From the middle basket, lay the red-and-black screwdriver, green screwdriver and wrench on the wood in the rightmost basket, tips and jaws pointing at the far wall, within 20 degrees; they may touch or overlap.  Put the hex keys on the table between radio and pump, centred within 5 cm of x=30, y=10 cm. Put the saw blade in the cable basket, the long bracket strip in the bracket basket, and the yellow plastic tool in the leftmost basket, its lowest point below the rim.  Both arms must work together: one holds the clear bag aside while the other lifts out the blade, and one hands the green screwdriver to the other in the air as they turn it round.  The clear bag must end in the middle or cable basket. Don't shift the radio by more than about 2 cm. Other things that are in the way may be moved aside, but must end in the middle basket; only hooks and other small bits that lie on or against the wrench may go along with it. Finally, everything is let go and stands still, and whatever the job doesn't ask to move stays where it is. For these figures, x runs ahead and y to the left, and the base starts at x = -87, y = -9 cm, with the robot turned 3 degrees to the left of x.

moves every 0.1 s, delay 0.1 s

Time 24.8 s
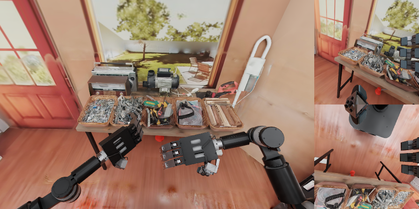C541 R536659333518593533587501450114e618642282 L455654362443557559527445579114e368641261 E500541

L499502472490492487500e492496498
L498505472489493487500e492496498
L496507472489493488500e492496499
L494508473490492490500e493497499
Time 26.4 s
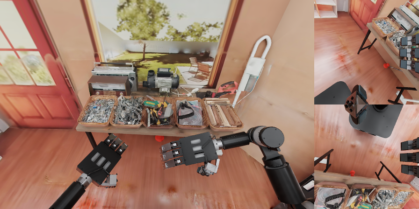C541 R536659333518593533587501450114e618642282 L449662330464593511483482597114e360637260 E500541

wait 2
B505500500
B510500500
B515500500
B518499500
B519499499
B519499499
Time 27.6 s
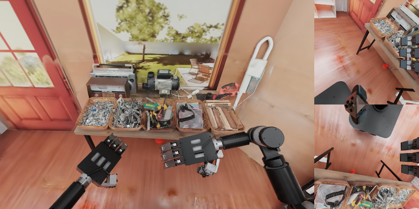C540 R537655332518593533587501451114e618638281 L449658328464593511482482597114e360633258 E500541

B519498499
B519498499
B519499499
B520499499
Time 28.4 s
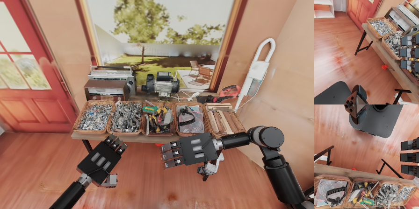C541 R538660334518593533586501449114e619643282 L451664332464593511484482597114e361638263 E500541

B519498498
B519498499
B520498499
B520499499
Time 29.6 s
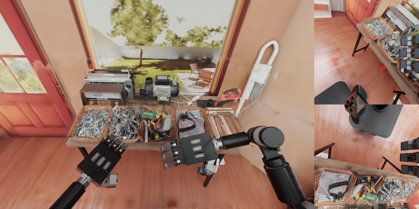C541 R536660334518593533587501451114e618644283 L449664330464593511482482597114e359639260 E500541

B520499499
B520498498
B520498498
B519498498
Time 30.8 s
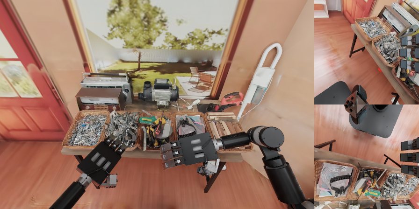C541 R537658332518593533586501449114e618642280 L450662329464593511484482597114e360636260 E500541

B520498499
B520498499
B519499498
B519499498
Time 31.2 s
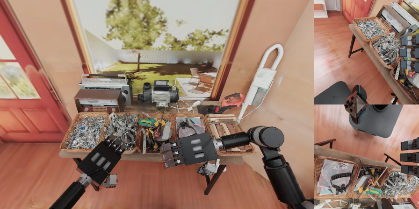C542 R535661329518593533586501450114e616644278 L448664326464593511483482597114e358639257 E500541

B519499499
B519498499
B519498499
B519498499
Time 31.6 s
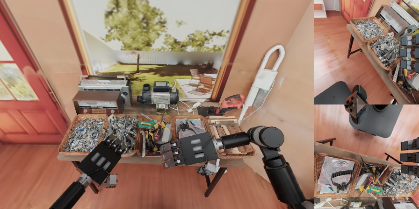C541 R541660329518593533586501450114e622643277 L454663326464593511483482597114e364638257 E500541

B519498498
B520499498
B520499499
B520499499
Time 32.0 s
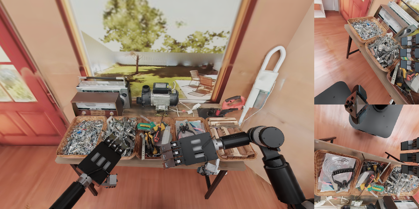C541 R537660332518593533587501450114e618643280 L450663329464593511483482597114e360638259 E500541

B520498499
B519498499
B519498499
B519498499
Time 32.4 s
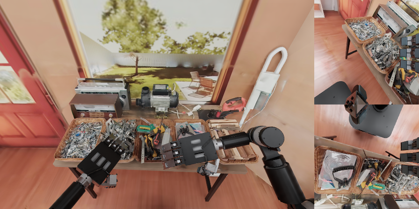C541 R537659331518593533587501450114e618642279 L450662328464593511483482597114e360637259 E500541

B519499498
B519499498
B519499499
B519498499
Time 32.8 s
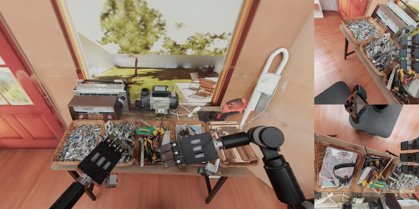C541 R534660329518593533586501450114e615644278 L447664326464593511483482597114e357639257 E500541

B520498499
B520498499
B520498498
B520498498
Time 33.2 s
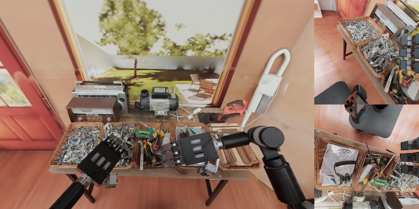C541 R536659330517593533587501451114e618643279 L449663326464593511482482597114e360637255 E500541

B519499499
B519499499
B519499499
B519498499
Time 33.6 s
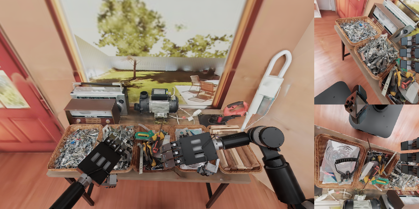C541 R535660332518593533586501449114e616643280 L448663330464593511484482597114e357638261 E500541

B519498499
B519498498
B519498498
B519499499
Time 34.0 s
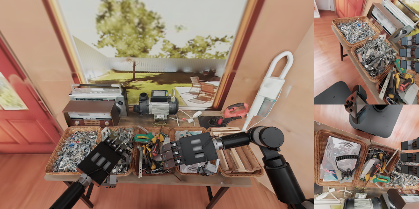C541 R539659336517593533587501451114e621642286 L452662331464593510481482597114e363637260 E500541

B520499499
B520499499
B520498499
B520498498
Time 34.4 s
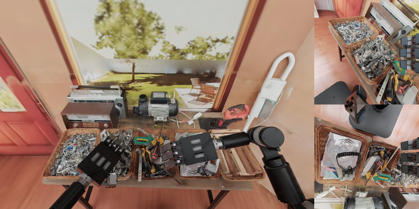C541 R536661330517593533587501451114e618645280 L449665326464593510482482597114e360639256 E500541

B519498498
B519498499
B519498499
B519499499
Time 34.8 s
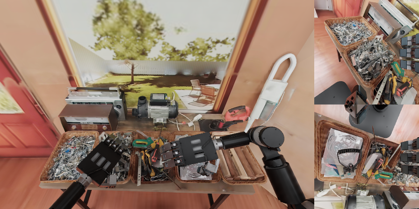C541 R536659333518593533587501450114e617642281 L449663330464593511483482597114e359637261 E500541

B519499499
B519499499
B520498498
B520498498
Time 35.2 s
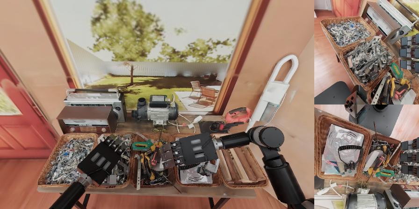C541 R536659330518593533586501450114e617642278 L449663327464593511483482597114e359637258 E500541

B520498499
B519498499
B519499499
B519499499
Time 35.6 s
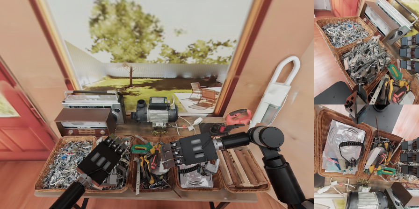C542 R542662333518593533587501450114e623645282 L455666330464593511483482597114e365640261 E500541

B519499499
B519498498
B519498498
B520498499
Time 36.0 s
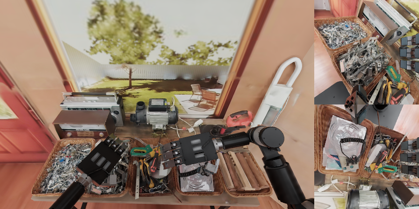C541 R535660335518593533586501449114e615644282 L448664332464593511484482597114e357638264 E500541

B520498499
B520499499
B519499499
B519499499
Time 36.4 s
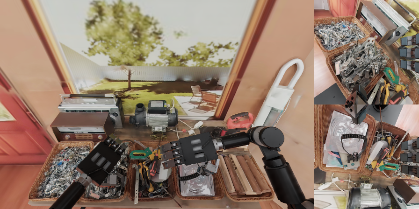C541 R536658332518593533587501450114e618641280 L449662328464593511483482597114e359636259 E500541

B519498499
B519498498
B520498498
B520498498
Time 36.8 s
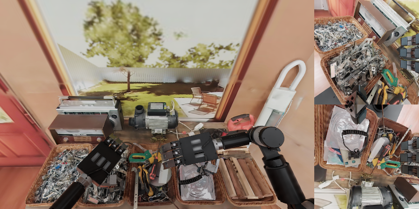C541 R538661333518593533587501450114e620645282 L451665330464593511483482597114e361639260 E500541

B520498499
B519499499
B519499499
B519499499
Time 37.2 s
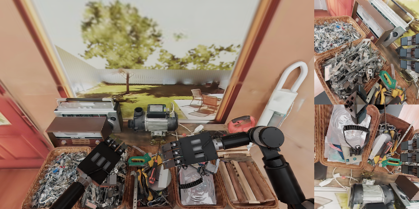C541 R535663330518593533587501451114e617646279 L448666327464593511482482597114e359641257 E500541

B519498499
B519498499
B519498498
B519498498
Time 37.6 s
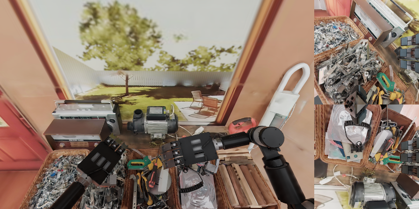C541 R537661332518593533587501451114e619644281 L450665328464593511482482597114e361639258 E500541

B520499499
B520499499
B520499499
B515499499
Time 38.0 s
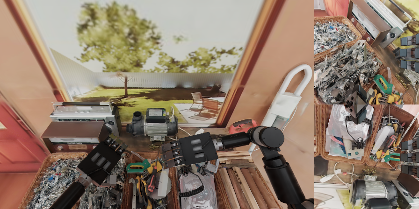C541 R531661330518593533586501450114e612644278 L444664328464593511483482597114e354639258 E500541

B509499499
hold
hold
hold
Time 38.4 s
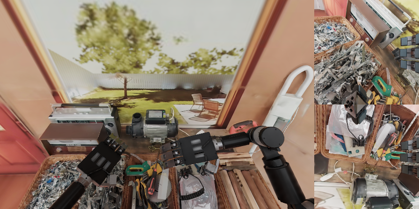C541 R535657331518593533587501450114e616640280 L448660328464593511483482597114e358635259 E500543

E500610
E500610
E500565
E500516
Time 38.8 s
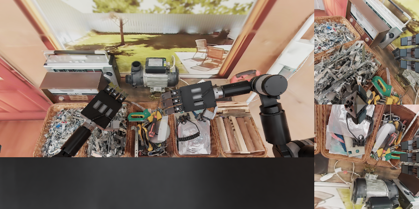C560 R537654329518593533587501450114e618637278 L450657326464593511483482597114e360632257 E500560

hold
hold
R498504500500499498482 L504505500501500500481
R496509500500498498482 L508509501503501501481
R496511500500498498505 L510510501504502501500
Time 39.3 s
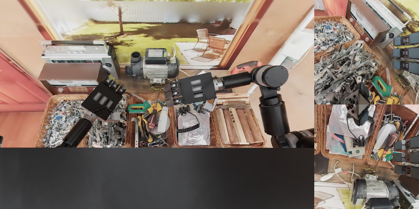C563 R531654328519592533587500451095e612636277 L445657325463592512483481597095e355630255 E500563

R496511499500498498500 L510509500504502501500
R496511500500497498500 L509510500504502501500
R498507500 L506506500
R498507500500499499482 L506505501503501501480
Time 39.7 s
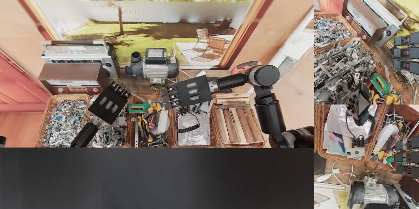C563 R529658327520592533589497454097e610636278 L448662325463591517486476596096e357631254 E500563

R496510500500498499482 L509508501504501501480
R496511500500498498500 L509510500504501501500
R496510500501498498500 L509509500504502501500
R496511500501498498500 L510509501504502501500
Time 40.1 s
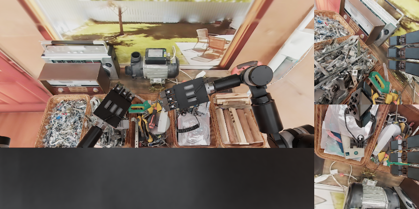C563 R528662327521591534590495456079e609636278 L452665325462590523488471595075e359632254 E500563

R498507500 L506505501503501501500
R497506500500498499483 L506506500503501501481
R496509500500498499483 L508509500503501501481
R496510500500498499500 L509509501504501501500
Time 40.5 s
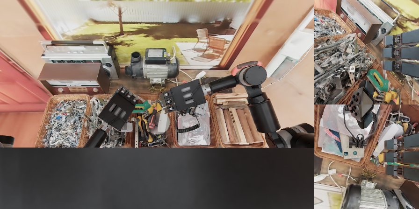C563 R526666327522591535591494459061e607636279 L455668325461588528490466594055e361633255 E500563

R497508500500498499500 L508508501504502501500
R497507499500498499500 L507507500503502501500
R497507500500499499500 L506506500503501500500
R498506500500499499500 L505504500
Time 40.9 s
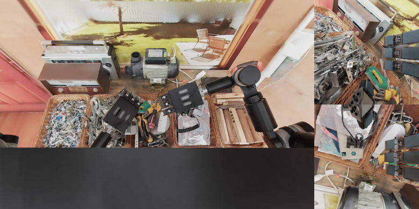C563 R525669327523590536592492461061e606635280 L459672325461586533493462592056e364634256 E500563

R498505500500499499483 L505503501502500501481
R498505500500499499483 L505504501502501501481
R498505500 L505505500
R498504500500499499500 L504504500502501500500
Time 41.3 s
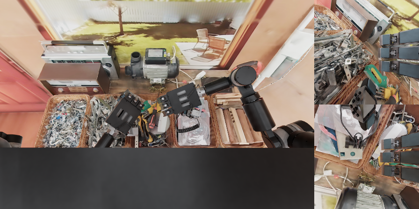C563 R524672327524590536592491462045e605635280 L461674325461585535494459591037e366635257 E500563

R499504500 L503503500
R499503500 L503502501
R499503500500499499500 L503503500501500501500
R498503500 L503503500
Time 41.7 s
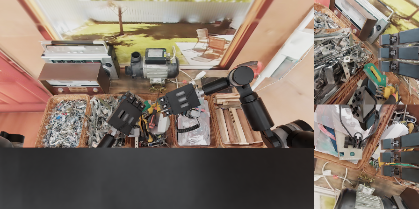C563 R524673327524590537593490463044e604635281 L462675325461584537494458590037e368635257 E500563

R498503500 L502502500501501500500
R499503500 L502502500
R500502500500499500500 L502502500501500500500
R499501500 L502502500
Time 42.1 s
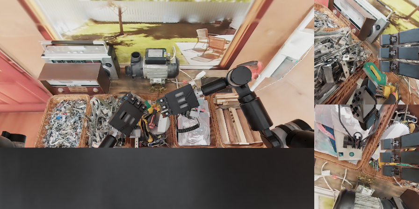C563 R523675327525590537593489464044e604635281 L463676325461584539495456590037e369635257 E500563

R499502500 L502501500501500500500
R499502500 L502501500
R499502500500499499500 L502502500501501500500
L501502500
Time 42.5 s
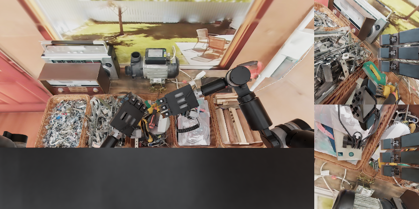C563 R523675327524590537593489465044e603635281 L464677325461583540495455589037e370636257 E500563

R499502500 L501501501
R499502500 L502501501501500501500
R499502500 L502502500
R500502500 L502502500
